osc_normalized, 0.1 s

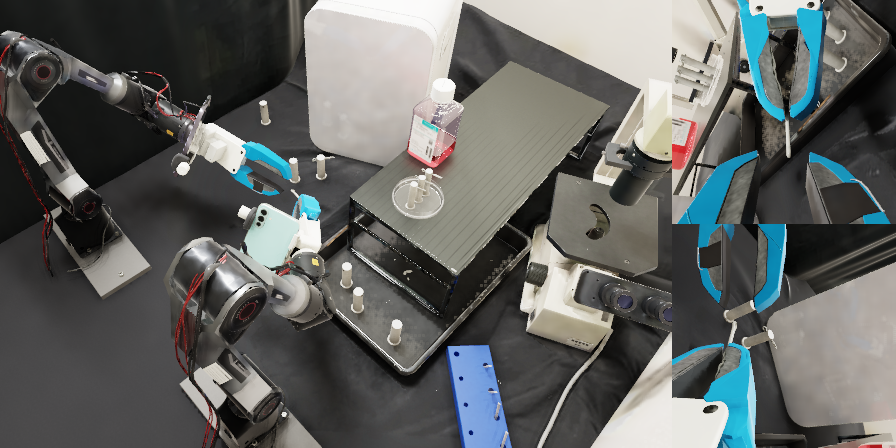R 314 -45 122, 61 74 -27, 53 -14 84, 2. L 315 16 136, 33 -88 -34, -53 13 -84, 30. Camera -108 -562 904, 44 44 -79, 71 -71 0

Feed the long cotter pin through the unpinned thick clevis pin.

[0.000, 0.000, 0.000, 0.000, 0.000, 0.000, 1.00, 0.006, -0.005, -0.003, 0.000, 0.000, 0.000, 0.56]
